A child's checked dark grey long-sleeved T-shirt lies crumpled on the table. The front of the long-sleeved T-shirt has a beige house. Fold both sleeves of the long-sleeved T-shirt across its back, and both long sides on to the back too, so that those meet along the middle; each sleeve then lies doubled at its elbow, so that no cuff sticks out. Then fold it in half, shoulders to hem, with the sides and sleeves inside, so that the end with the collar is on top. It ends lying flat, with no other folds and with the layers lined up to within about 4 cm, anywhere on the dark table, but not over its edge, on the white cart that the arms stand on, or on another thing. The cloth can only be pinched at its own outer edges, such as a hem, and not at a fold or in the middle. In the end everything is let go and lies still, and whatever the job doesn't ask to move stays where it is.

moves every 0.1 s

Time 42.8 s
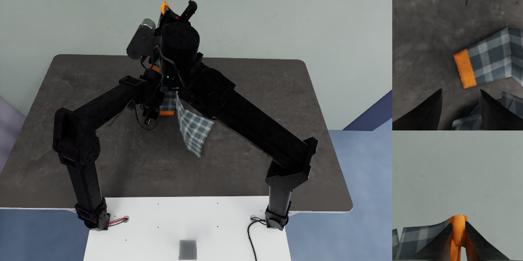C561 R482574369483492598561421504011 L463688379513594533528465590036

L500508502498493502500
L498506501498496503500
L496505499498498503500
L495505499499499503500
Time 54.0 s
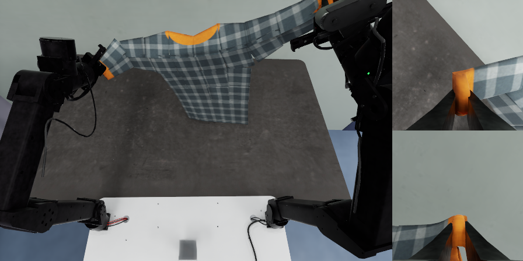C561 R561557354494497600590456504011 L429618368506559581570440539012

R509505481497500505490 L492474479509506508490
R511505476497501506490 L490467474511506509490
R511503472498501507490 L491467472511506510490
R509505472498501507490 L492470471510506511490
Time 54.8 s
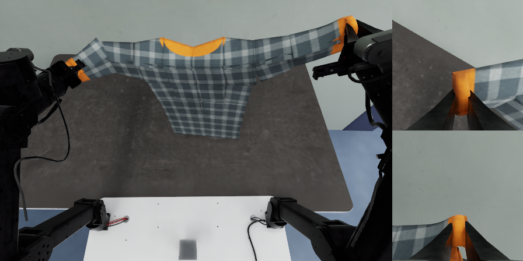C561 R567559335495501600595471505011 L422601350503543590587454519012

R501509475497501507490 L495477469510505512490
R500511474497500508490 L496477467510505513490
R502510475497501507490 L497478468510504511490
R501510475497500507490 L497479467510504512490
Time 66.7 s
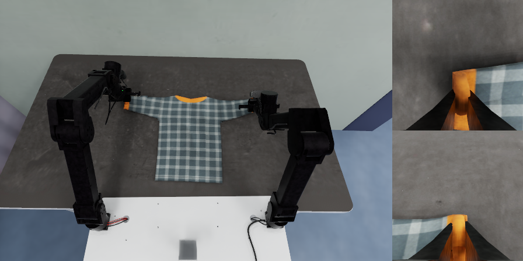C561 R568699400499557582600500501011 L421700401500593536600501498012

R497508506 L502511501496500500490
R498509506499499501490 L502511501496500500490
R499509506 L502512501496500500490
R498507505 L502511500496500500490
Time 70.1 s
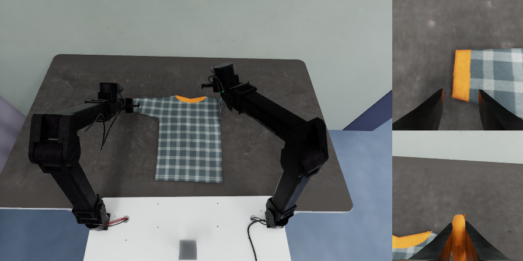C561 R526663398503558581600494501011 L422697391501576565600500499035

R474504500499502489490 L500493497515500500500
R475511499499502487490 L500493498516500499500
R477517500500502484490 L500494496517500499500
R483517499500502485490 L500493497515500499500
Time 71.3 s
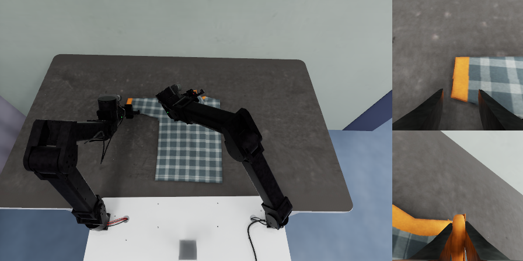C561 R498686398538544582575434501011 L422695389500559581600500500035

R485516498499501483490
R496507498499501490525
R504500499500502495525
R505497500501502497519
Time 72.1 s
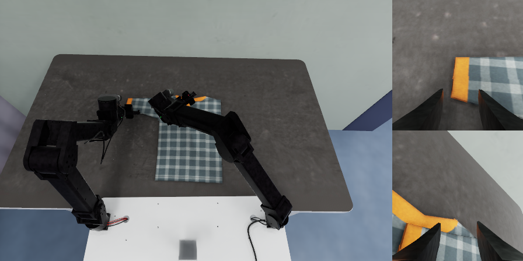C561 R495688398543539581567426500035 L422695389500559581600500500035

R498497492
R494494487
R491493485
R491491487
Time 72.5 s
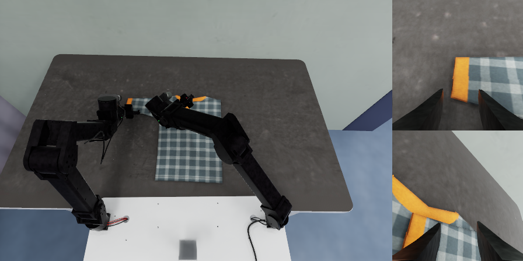C561 R494688394544539581565424501035 L422695389500559581600500500035

R495490490
R496491492
R496491493
R496492493
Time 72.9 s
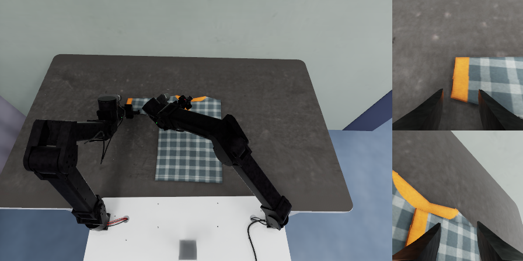C561 R492687391544539581565424501035 L422695389500559581600500500035

R496492493
R496492493
R497493496
R498494498
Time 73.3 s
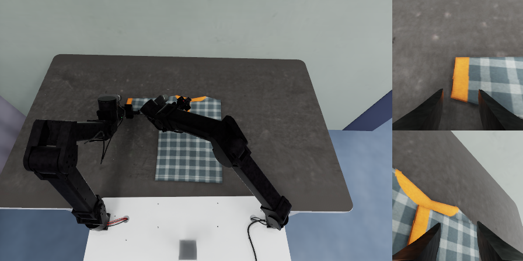C561 R491686389544539581565424501035 L422695389500559581600500500035

R499494499
R500495500
R500496500
R499495500
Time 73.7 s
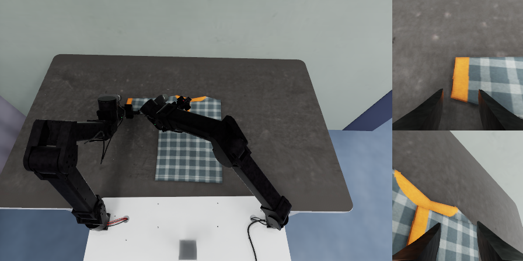C561 R491685389544539581565424501035 L422695389500559581600500500035

R499496500
R500498499
R500499499
hold
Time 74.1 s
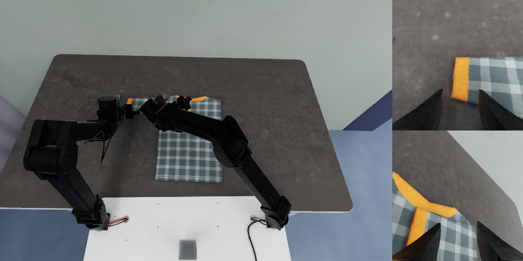C561 R491684389544539581566425500035 L422695389500559581600500500035

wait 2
L498505514500501500500
L498509525500502500500
L498509525500503500500
L499509520
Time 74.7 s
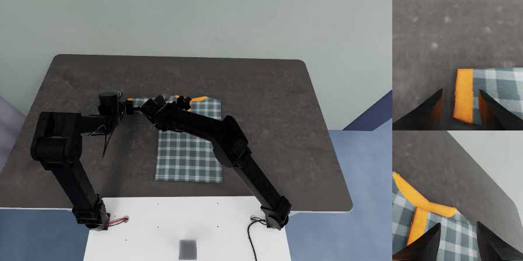C561 R491684389544539581566425500035 L421698396501559581600501498035

L500510516
L500511513
L500508509
L500506508
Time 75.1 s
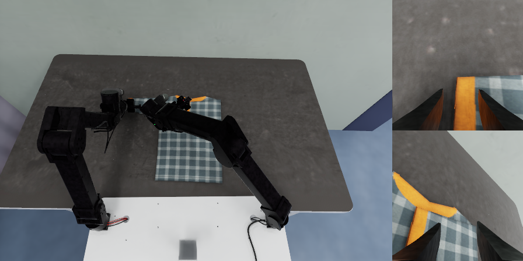C561 R491684389544539581566425500035 L421701401502559581600501497035

L500507507
L500508506
L500508506
L501507506
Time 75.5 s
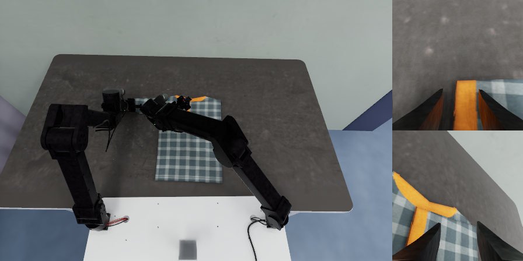C561 R491684389544539581566425500035 L421703403502559581600501497035

L501507505
L500505504
L500503502499501499465
L500502501499501499465
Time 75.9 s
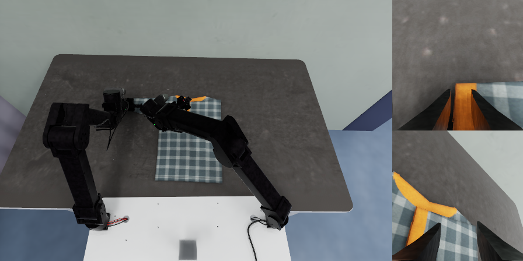C561 R491684389544539581566425500035 L421704404502559581600501497020

L500503500499501499480
L500503500499500499489
L500503500499500499489
L499503500499500500489
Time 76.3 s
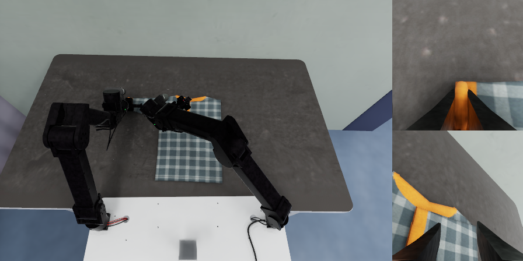C561 R491684389544539581566425500035 L421704404503559581600500496012

hold
hold
hold
hold
R514501494497502505500 L504488499
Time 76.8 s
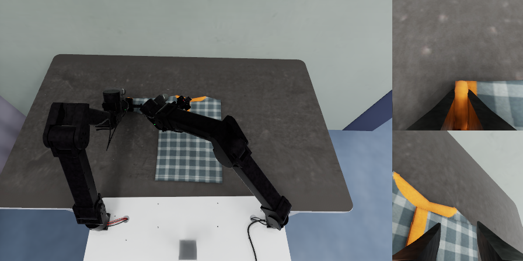C561 R492685388544539581566425500035 L421705404503560580600500496012

R527502488495503509500 L509477498
R533502486493504513500 L511468498
R534503487493504514500 L513468497
R533504486494503514500 L512471496
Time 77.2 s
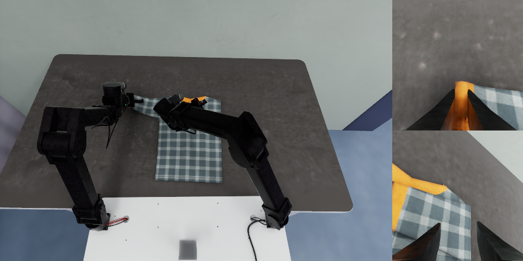C561 R505684383542551575576435502035 L426694403504559580600500496012

R532504485494503514500 L513472496500498500490
R519503491496502510500 L508482497
R519503491497501510500 L509482497
R526505487497501512500 L511478497
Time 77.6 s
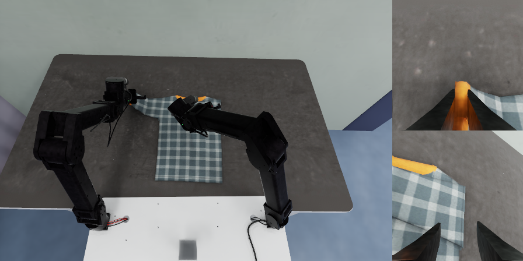C561 R514685378538559571582443503035 L429688403503560580600500497012

R531502486496502514500 L516470497
R520501493498502510500 L510480498
R518502492498501510500 L509483497
R524504487498500512500 L512479497499497500490
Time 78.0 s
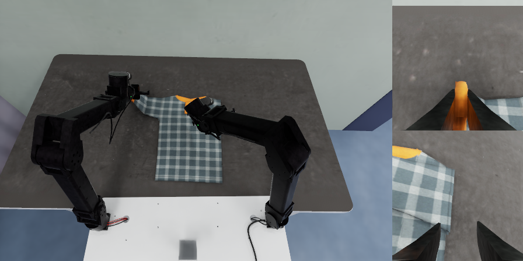C561 R526686373531567568590456502035 L435679402503560580600500497012

R532501486498501514500 L517471497
R519500493499500509500 L511479498
R517501492499499509500 L511483497
R523503488500498511500 L514480497
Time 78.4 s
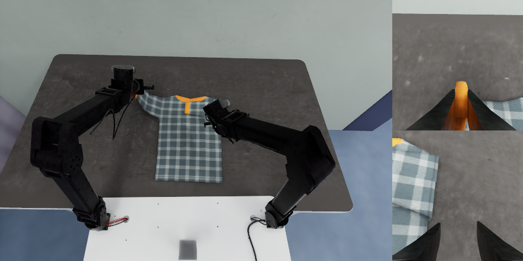C561 R536686368524571566595469500035 L440671402502560580600500498012

R532501486500500513500 L520474496
R518500493500499509500 L512481497
R516500492501498508500 L513487497
R523501488502497510500 L519488497
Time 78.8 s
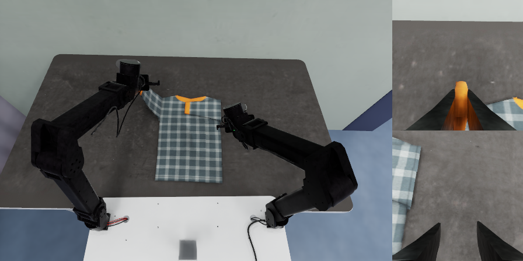C561 R547687364516573566598480498035 L447664401502560580600500498012

R531500487502498512500 L526485497501498501490
R517499493502498509500 L516491498
R516499493502497508500 L516497499500498503490
R523500489503497509500 L522499499500498505490
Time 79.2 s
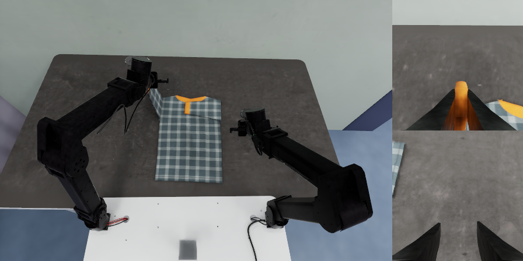C561 R557687360508573568600492497035 L456662401500560580600502498012

R531499487504498510500 L530500498501499506490
R516498493503496507500 L518499498501499504490
R502497499502496504500 L518501499501498507490
R496498501501496502500 L526502500501498510490
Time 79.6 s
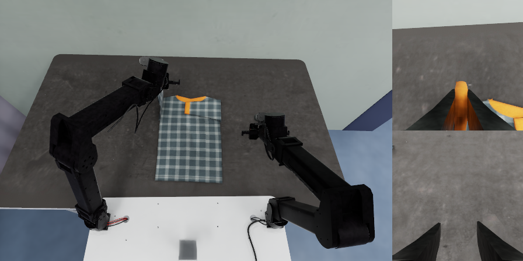C561 R564687357502572569600500497035 L465662401496559581599510498012

R497498501501497501500 L528504498501499510490
R498498501 L523513498501499513490
R498498501 L520520500501498516490
R498498501 L516519499501498514490
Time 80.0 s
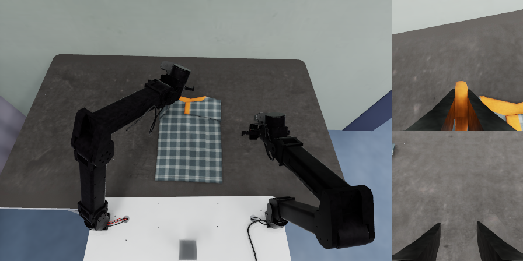C561 R564687357501572569600500498035 L476669401487558580597526497012

R498499501 L515518498501499515490
L514516500502498518490
L516520499502499521490
L514521498501499522490
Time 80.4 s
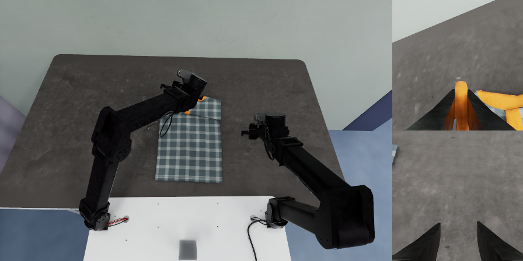C561 R564687357500572570600500499035 L483677401475553581589546497012

L513518499502499522490
L513516499502499522490
L519518498502499522490
L524520498502499522490
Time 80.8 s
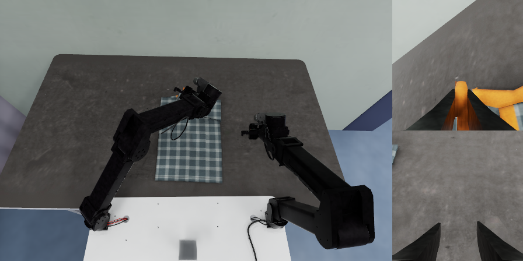C561 R564687357500572570600500499035 L490684401462544581573568498012

L517514497501499515490
L505505497500499508525
L497497500501499503525
L496497501501498501518
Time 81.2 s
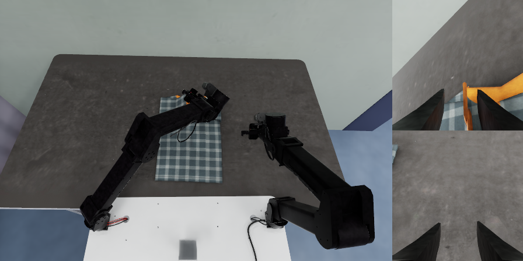C561 R564687357500572570600500499035 L493688401458541581566575496034

L498498500
L498498499
L498500499
hold
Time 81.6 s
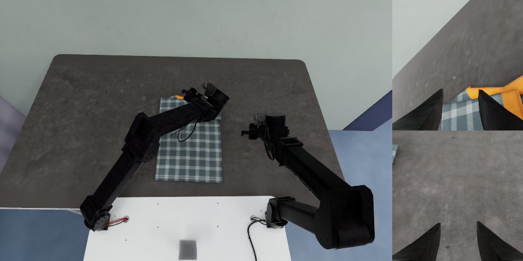C561 R564687357500572570600500499035 L493687401458540581566575497035

L505494487
L512489475
L517484466
R491501502 L498486473499499495500
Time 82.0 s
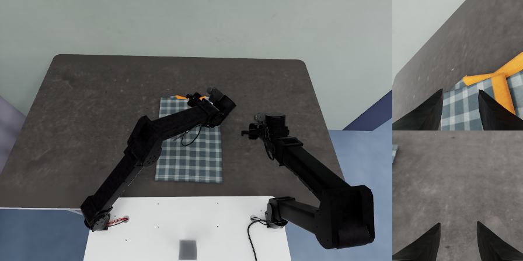C561 R563687357500572570600500499035 L497685392458541581566575496035

R482503504 L474493483496497490500
R480503505 L464498491495496488500
R482502507 L466500491495496486500
R481501507 L469501488495497485500
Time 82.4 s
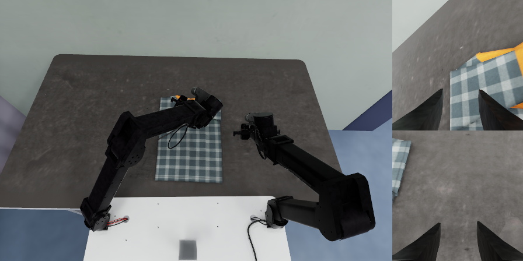C561 R555689358499572569600500501035 L483684386459551576575566496035

R481501507 L471501488495498485500
R481502507 L469500490496498485500
R481502506 L469501489497498485500
R481502506 L470500489497498485500
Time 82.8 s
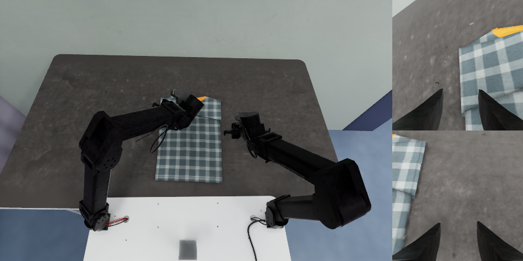C561 R547691360499572569600500501035 L470686380465562571585553496035

R481502507 L470500490497499485500
R481502507 L470500489498499485500
R481502506 L470500490498499485500
R481502506 L471499490499499486500
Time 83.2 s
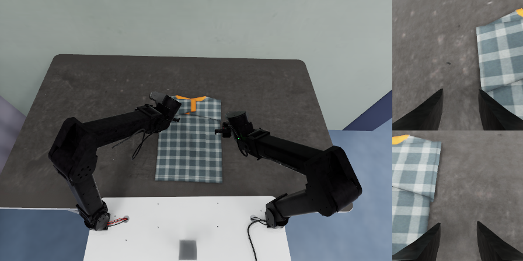C561 R539692362499572569600500501035 L456687375474569567593537497035

R481503506 L470499490500500486500
R481503506 L471499489500500486500
R481503506 L471498490501501486500
R481502506 L471498490501501486500
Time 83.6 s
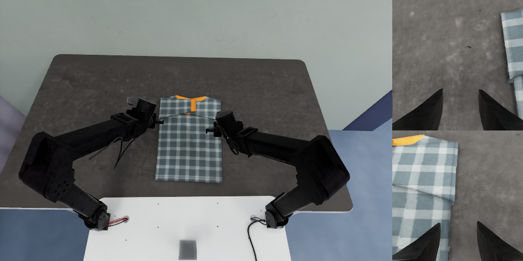C561 R530694364499572569600500501035 L443688370484573566598521500035

R483502505 L474498491501502488500
R490502504 L485497495502502491500
R498501502 L489497496502502493500
L488497496502502493500
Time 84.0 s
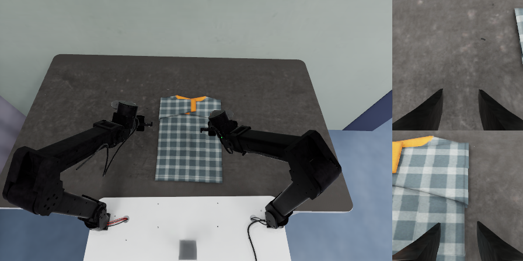C561 R526694365499572570600501501035 L435688366492574567599510501035

L488497496502502494500
L491496497502502495500
L494496498502503496500
L495496499502502496500
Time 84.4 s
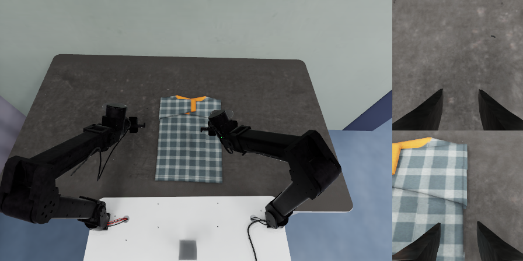C561 R527694365500572570600500500035 L430689365495574567600505502035

L496497499502502497500
L496496499502502497500
L496496499502502497500
L497496499503502497500
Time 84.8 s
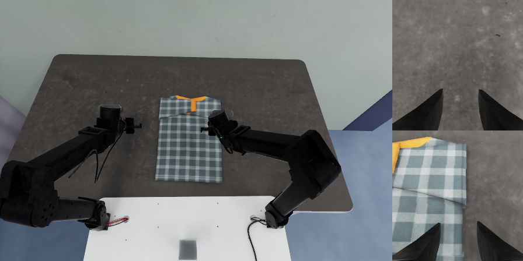C561 R527694365501572570600500499035 L428689364498573568600502502035

L500496499502502498500
L502495501502502499500
L502495501
L502495501
L502495501
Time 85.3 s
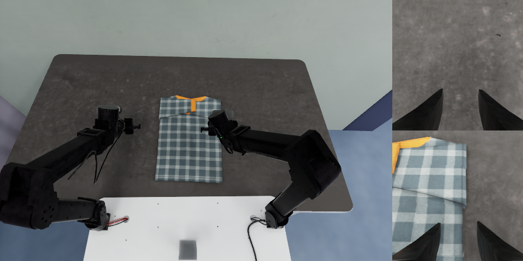C561 R527694365501572570600500499035 L427689363498573568600501501035

L502496501
L502497501
L501498501
hold
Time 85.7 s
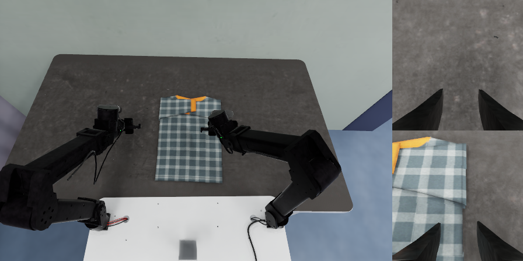C561 R527694365501572570600500499035 L428688364500572569600500500035

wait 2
R500509502
R500516504
R501517505
R500513505
